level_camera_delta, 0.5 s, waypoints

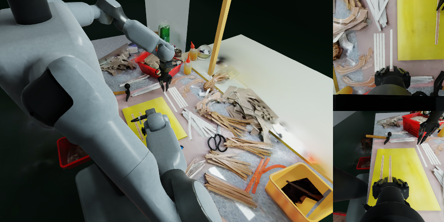R -102 765 553, -24 82 52, 91 0 42, 23. L -11 761 877, 0 100 0, -92 0 -39, 20. Camera 791, 0 74 67, 100 0 0

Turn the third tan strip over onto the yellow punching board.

R500500500500501500501 L498508499499499500499
